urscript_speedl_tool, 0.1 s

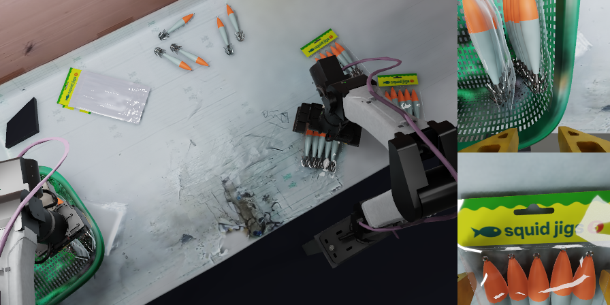R 221 1043 322, -1 100 0, 97 1 -24, 94. L -302 914 79, 11 99 -2, 80 -7 60, 29. Camera 1059, 0 97 26, 100 0 0

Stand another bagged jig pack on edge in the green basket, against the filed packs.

speedl(in_tool([0.000, 0.000, 0.000, 0.00, 0.00, 0.00]), a=5) # right
rq_move(0) # right
speedl(in_tool([-0.004, 0.033, -0.016, -0.10, -0.01, 0.05]), a=5) # left
rq_move(177) # left
